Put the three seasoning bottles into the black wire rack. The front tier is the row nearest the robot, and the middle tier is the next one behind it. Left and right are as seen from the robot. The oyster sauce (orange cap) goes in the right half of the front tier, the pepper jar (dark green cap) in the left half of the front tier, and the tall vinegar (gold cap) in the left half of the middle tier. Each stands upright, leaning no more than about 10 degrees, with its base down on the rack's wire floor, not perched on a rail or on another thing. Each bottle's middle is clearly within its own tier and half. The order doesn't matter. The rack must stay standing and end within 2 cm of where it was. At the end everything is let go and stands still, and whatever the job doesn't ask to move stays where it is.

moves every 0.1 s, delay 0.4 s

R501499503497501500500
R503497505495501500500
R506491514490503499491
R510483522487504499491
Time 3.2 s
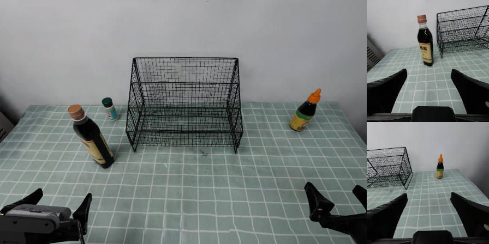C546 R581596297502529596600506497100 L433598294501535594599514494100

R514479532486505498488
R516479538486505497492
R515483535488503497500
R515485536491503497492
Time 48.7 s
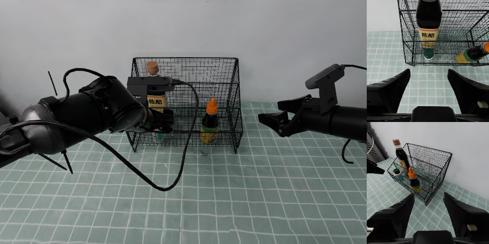C546 R552575337448550570580500560066 L477586335502582557600500495084

done
